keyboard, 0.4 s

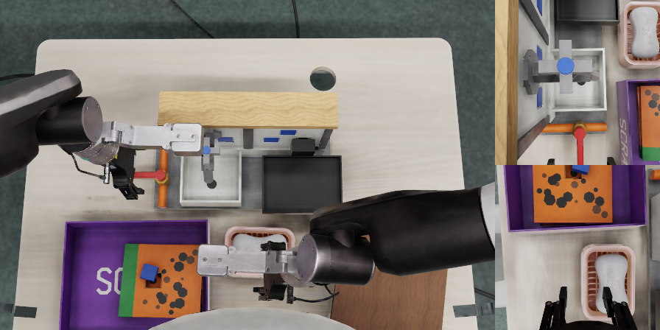R 24 1006 78, -34 94 2, 5 0 100, 46. L -182 988 247, 21 98 0, -1 0 -100, 68. Camera 1092, 0 97 25, 100 0 0

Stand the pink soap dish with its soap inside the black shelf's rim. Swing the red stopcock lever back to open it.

R> f8 x29 L> f7 x40
